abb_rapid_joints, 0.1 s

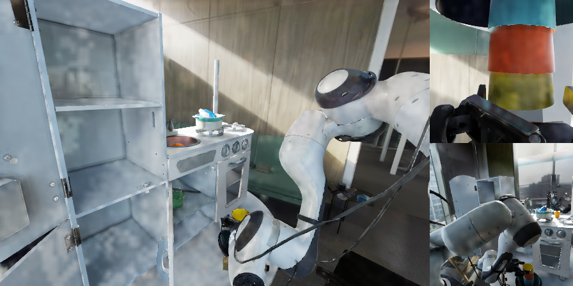R joints -44 65 42 -138 -152 72 154, 523 -96 165, 66 -71 -25, 73 68 1, 88. Camera 131 413 643, 71 -65 -27, -67 -75 4
MoveAbsJ [-44.0,64.9,42.2,-137.9,-152.1,72.3,153.5], vmax, fine, tool0;
g_MoveTo 87.6;

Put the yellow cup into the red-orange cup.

MoveAbsJ [-47.0,60.1,50.0,-147.1,-145.7,67.3,152.9], vmax, fine, tool0;
